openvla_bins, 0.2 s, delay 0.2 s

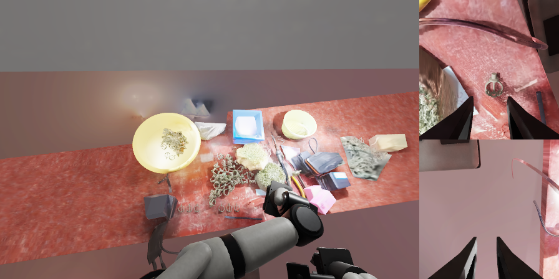R 273 328 411, 0 46 89, 4 -89 46, 19. L 210 222 563, 0 46 89, -37 82 -43, 33. Camera 632, 0 -46 -89

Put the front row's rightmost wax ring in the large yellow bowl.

128 128 128 128 128 128 53 128 130 131 127 129 129 97
